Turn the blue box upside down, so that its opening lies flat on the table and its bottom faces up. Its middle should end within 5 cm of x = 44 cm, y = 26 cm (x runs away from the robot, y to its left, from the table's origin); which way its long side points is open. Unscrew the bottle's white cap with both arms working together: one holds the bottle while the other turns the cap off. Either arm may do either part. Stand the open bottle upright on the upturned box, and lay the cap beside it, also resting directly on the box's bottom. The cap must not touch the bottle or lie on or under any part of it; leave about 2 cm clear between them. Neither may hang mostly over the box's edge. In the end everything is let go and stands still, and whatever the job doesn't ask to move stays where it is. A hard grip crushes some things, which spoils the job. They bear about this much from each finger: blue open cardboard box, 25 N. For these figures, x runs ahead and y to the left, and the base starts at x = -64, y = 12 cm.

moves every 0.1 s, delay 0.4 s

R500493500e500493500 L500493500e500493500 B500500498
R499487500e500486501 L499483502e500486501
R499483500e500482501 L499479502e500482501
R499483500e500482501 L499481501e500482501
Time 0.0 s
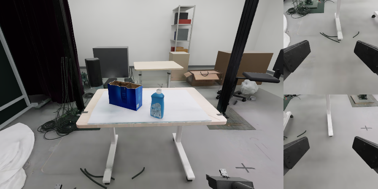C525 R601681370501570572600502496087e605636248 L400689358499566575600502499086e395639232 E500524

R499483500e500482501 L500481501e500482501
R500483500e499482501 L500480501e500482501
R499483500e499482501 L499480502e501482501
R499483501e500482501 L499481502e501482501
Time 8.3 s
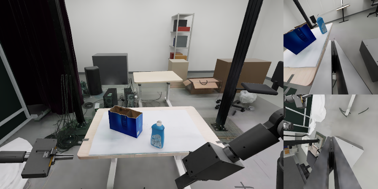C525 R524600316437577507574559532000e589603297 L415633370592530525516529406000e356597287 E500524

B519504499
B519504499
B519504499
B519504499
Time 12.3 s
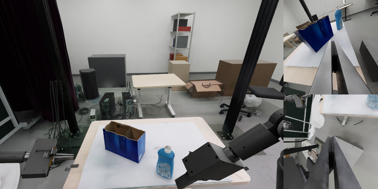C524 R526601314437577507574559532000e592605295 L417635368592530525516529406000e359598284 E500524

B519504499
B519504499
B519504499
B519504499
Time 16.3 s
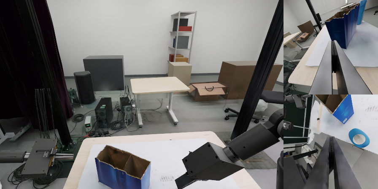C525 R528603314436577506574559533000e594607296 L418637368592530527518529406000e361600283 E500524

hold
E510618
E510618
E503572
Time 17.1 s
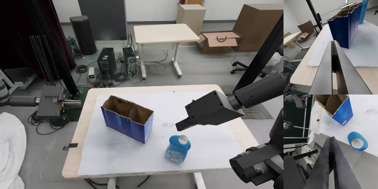C545 R529597309437577508575559530000e594601288 L421631366593530523514529405000e361594284 E502545

R490511510 L514507501500501500500
R487523518499500502500 L524512501
R484533525498500502500e510514488 L532515501500502499500
R488537526497501502500e513512489 L529514500
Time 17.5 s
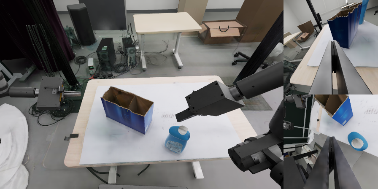C548 R527595312436577508575559531000e593599291 L420628369593530523514530406000e360592287 E502548

R495540526497501502500 L526512501
R499540525497500502500 L520508502500502499500
R501541524497500502500 L517508501
R502540521497501503500 L515504502500502499500
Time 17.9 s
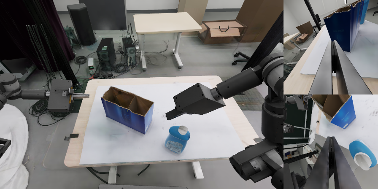C548 R521607322434574506572562530000e595604287 L433634370593529521512530405000e366596289 E502548

R503537517497501503500 L512505502
R500533513497501502500 L511504502500502499500
R497529509497500502500e505501497 L510503502
R493521503498500502500e505500498 L509503502499501500500
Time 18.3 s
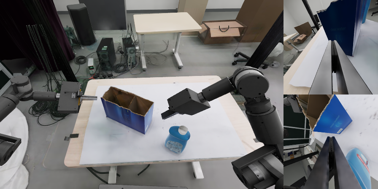C548 R521623331432573503571565528000e598608283 L439638370594528519510529405000e371596292 E502548

R489513499498501502500 L508504501499502500500
R491507497 L506502500
R494502497 L504499501
R497500499 L502500500
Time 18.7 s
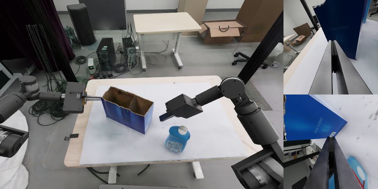C548 R520639337430571501569568524000e599611280 L444640371595528517508529405000e377593297 E502548

Re505497502
Re505497502
hold
hold
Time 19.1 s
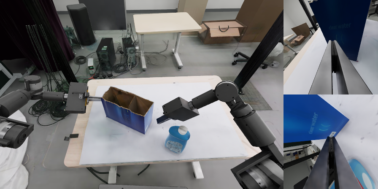C548 R517640336429570500568570523000e599611279 L446641371595527515507528404000e381590300 E502548

hold
R498502501 L501502500
R495503502 L502503499
R493504504 L505504498
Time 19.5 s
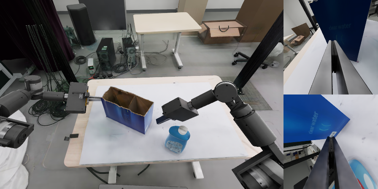C548 R517641336429570500568570523000e599611280 L446641371595527515507528404000e381590300 E502548

R491505505 L506505497
R490504505e500492507 L507504496
R490503505e501491509 L508504496
R491502505 L507502496
R493500504 L506502496
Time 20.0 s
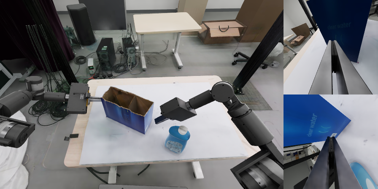C548 R515642337428570500568570522000e598610280 L448642371595527515507529405000e381590300 E502548

R495499502 L504501497
R497500501 L502500498
Re504495504
Re505495504
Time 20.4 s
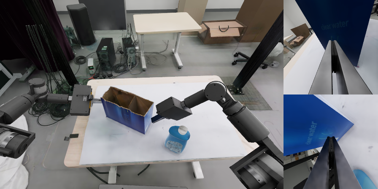C548 R511644339429570500568569523000e597608283 L451644369595527515506529405000e380596296 E502548

hold
hold
hold
R498499501 L501500499
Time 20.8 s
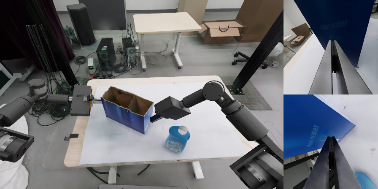C548 R510644340429570500568569523000e597607284 L451644369595528516507530405000e379598295 E502548

R497499502 L503500499
R497499502 L503500499
R498499501 L502500498
L501500498
Re504496503 L501500498
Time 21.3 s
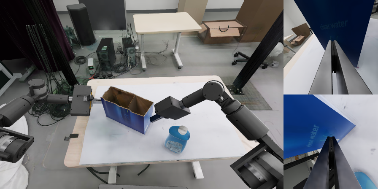C548 R510644340429570500568569523000e598607284 L451644369595528516508530405000e379598294 E502548

Re504496503 L502500498
L502500498
L501499498
L501499498
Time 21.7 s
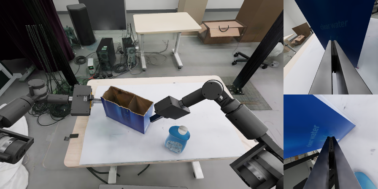C548 R510644340429571499569569523000e597606284 L451644370595528517508529405000e379599294 E502548

L501500498
L501500498
L502500498
L502500498
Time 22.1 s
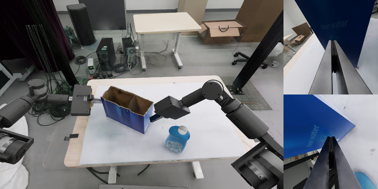C548 R510644340429571499569569523000e598606285 L451644370594528517509529405000e379599294 E502548

L501499499
L502499498
L502499498
L501500498
L502500498
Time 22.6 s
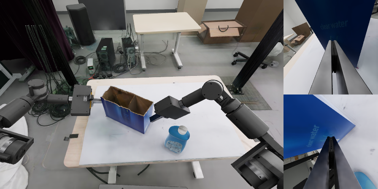C548 R510644340429571500569569523000e598606285 L451644370595528517509529405000e379599294 E502548

L502500498
R498499501 L502500498
R499495501 L502495498
R499491501 L502491498
R499485501 L501485498
R499479501 L501480499
R497472501e504488509 L500474498
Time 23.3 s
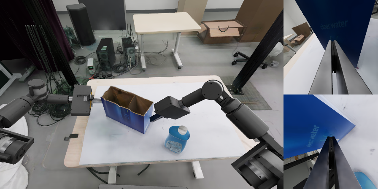C548 R510644340429571499569569523000e598605285 L451644370594528517509529405000e378599293 E502548

R496468501500500502500e503486510 L499470498
R494467501501500503500 L496470498501501499500
R492468501502501504500 L494470497500502498500
R488470501502504507500 L492472497497503498500
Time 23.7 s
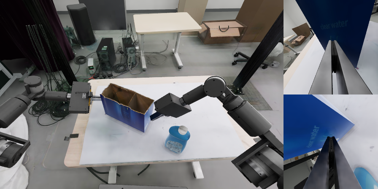C548 R510636340430571499570568522000e599603287 L451635369595528517508529405000e375600291 E502548

R486472501501506509500 L490473497496503498500
R487481501496510508500 L490479498491501497500
R488486501492512508500 L491485497487499497500
R489488501491511508500 L493487497486499497500
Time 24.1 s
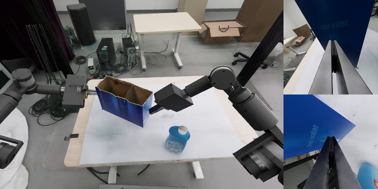C548 R507625340427568501567571522000e599600289 L449625369595527515507528404000e371598290 E502548

R489489501491511508500 L492489497485500497500
R488490501490511508500 L492490497484499497500
R488492502489511508500 L493491497485499497500
R489493502489511509500 L492493498484499497500
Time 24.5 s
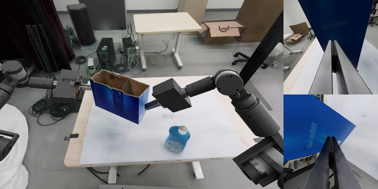C548 R502617340420560508560580505000e599604286 L444617369596525512509513401000e369593293 E502548

R489493501489510509500 L493492498483498498500
R489494501487510509500 L494493497483498498500
R490495501487509508500 L494494497483498498500
R491495502486509507500 L494495498482498498500
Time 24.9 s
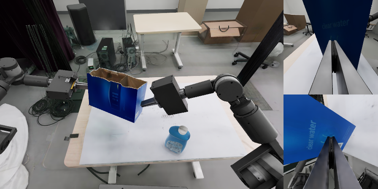C548 R498614341415551514549585482000e597608283 L440614368597523508511487401000e369589295 E502548

R492494501485508507500e501501499 L494495498481497498500
R493495501485507507500e503499501 L495495498481496498500
R495496501484507506500 L495495498481496498500
R496497501483507504500 L496496498481496498500
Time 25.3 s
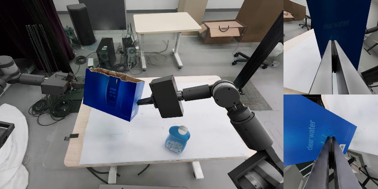C548 R494612342412544518534584458000e594611279 L437612367597522506515461409000e368586296 E502548

R497497502484506504500 L498496498481496499500
R498497502484506504500 L498496499481495499500
R498497501483506503500e505494506 L498496498481495498500
R497497501483506503500e506493508 L498497498481495498500
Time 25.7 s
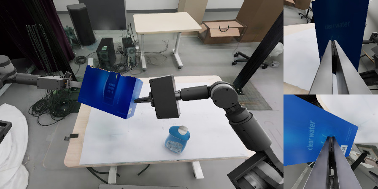C548 R492610343410540518519572433000e593611279 L434611367597521507519434428000e366585296 E502548

R498497502483506503500 L498497498481495498500
R497497502483506503500 L498497498482495498500
R497497502483506503500 L498498498482495498500
R497497501483506504500 L498498498481496498500
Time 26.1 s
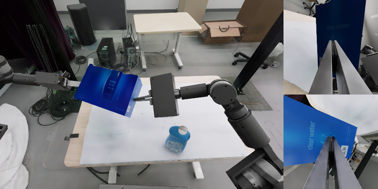C548 R491609343410540516509555417000e593610281 L432610367597521509523417449000e364585294 E502548

R497497501483506504500e505494505 L498497498481496498500
R497498501483506503500e507492507 L499497498482495498500
R497497502483506502500 L499496498482495497500
R497497502483506502500 L498498498482495497500
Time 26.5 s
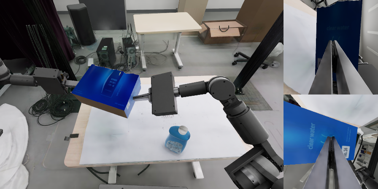C548 R491609344410540515498531405000e592609282 L431610367597521511523405477000e361586292 E502548

R497497502484506503500 L499497498482495498500
R496497502483506503500 L499498498481496498500
R496497501483506502500e502493506 L498498498481496497500
R496497501483506502500e504492506 L498497497482495497500
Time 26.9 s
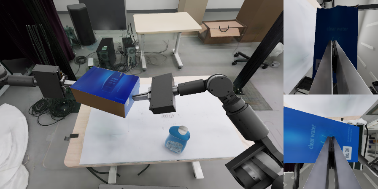C548 R490609345410541513488504401000e593606284 L429609366597521513520402507000e359586290 E502548

R497497502483506503500 L499496498482495497500
R497497502483506502500 L499498498481495497500
R496497502483506502500 L498497498481495497500
R496497501483506502500 L498497498482495497500
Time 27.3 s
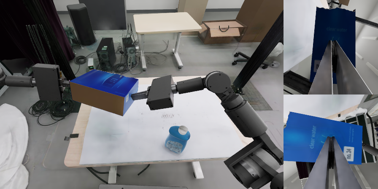C548 R489608346409541511478477405000e592605286 L428609366597522515515408536000e356585288 E502548

R497498501483506502500 L498498498481495496500
R498498502483506502500e503493505 L499498497481496496500
R498498502483506502500e505493505 L500498498482496496500
R500498502483506503500 L501498498482495496500
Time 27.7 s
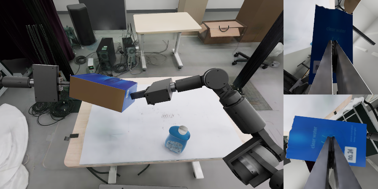C548 R488608347409541509471452417000e591603288 L426608366596522517507422562000e353585286 E502548

R500499502483507503500 L502499498481495496500
R501500502483507503500 L503500498481496496500
R502500503484507504500 L505500498481496496500
R503501502484506504500 L506501498482496496500
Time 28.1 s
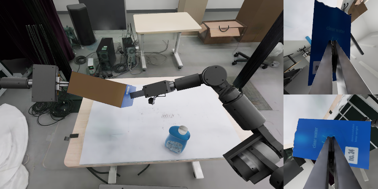C548 R487608348409540507465432436000e591601289 L425608365596521519496443582000e351584284 E502548

R504502502483506504500e507501499 L507502498482496496500
R506503502483507504500e509502498 L509503498481496496500
R507505503484507505500 L509505499482496496500
R507508503484507505500 L510508499482496496500
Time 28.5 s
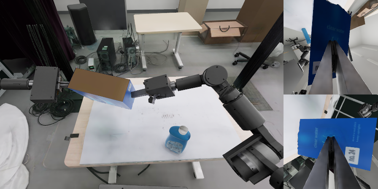C548 R488608349407537507463416460000e592602289 L426609365596521520487469594000e350583283 E502548

R508510502483506505500 L512510498482496496500
R509517502488505506500 L513516498486497496500
R510522502493504505500 L513522499491499497500
R508527501496502504500 L512526499496500498500
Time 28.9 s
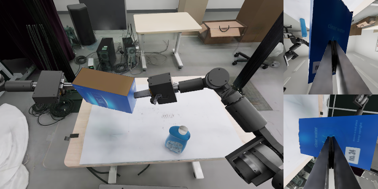C548 R491610350406533508466407487000e594604287 L429611365595521522478498598000e350584283 E502548

R506528501499501503500 L510528499
R504527500 L507528499
R503527499 L505526499
R501523499 L504523498
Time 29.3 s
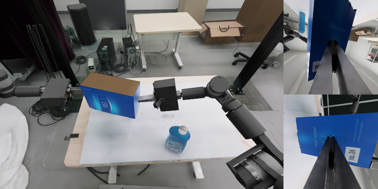C548 R495619351404527510473404504000e595608283 L434620365595521522474518595000e352587284 E502548

R499519500 L503519498
R499515500e500497502 L502515499
R499511500e502497503 L502511499
R500507500 L502507499
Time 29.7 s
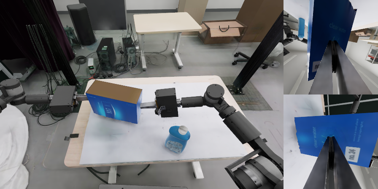C548 R497632351404526510475403504000e594611280 L436632365595520522474518595000e358593286 E502548

R500503500 L502503499
L502500499
L502499499
R499498500 L502499499
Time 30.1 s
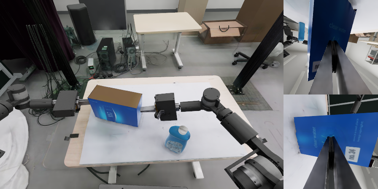C548 R497638351404526510475403505000e594610281 L436639365595521522474519595000e362595287 E502548

R499498500 L502498499
R499498500 L502498499
R499498500 L502498499
R499498500 L501499499
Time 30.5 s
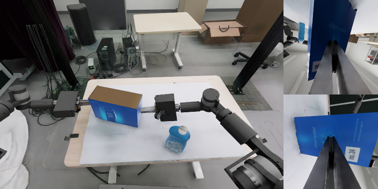C548 R497639351404526510475403505000e594610281 L436640365595521522474519595000e363595288 E502548

R499498499 L501499499
L502498499
L502498499
L502499499
L502499499
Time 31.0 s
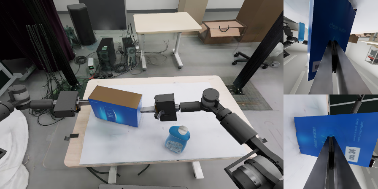C548 R497639351404526510475403505000e594610281 L436640365595521522474519595000e363595288 E502548

L502498499
L502498499
L502499498
R500501500 L502501498
R499503500 L501503499
R500501500 L500501500
R502500500 L499499500
R505499499 L496499500
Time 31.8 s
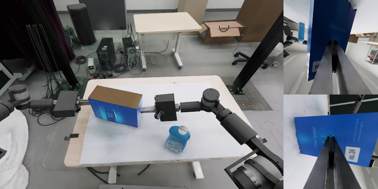C548 R497639351404526510475403505000e594610281 L436640365595521522474519595000e363595288 E502548

R508499498 L493499501
R509500498 L492499502
R509499498 L492498502
R512495498 L489495503
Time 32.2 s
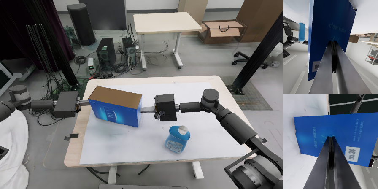C548 R497639351404525510475403504000e594610281 L436641364596520521475519595000e364595289 E502548

R515493497 L485492504
R514488497 L487487504
R512484498e517498499 L490482503
R507487499e512497501 L494486501
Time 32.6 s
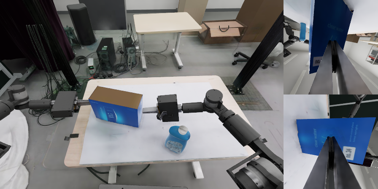C548 R501638350404525510476403504000e597612279 L432640365596519520476519595000e365593290 E502548

R503492500 L496491501
R501497500 L498496501
hold
hold
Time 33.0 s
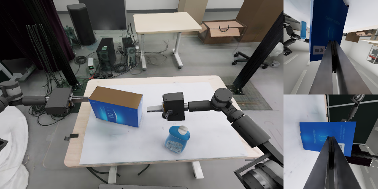C548 R506633349404525509476403504000e602612278 L428634366596519520477518596000e364591291 E502548

hold
hold
R501492500e500492500 L500493500e498493499
R501485500e500485500 L500486500e499486499
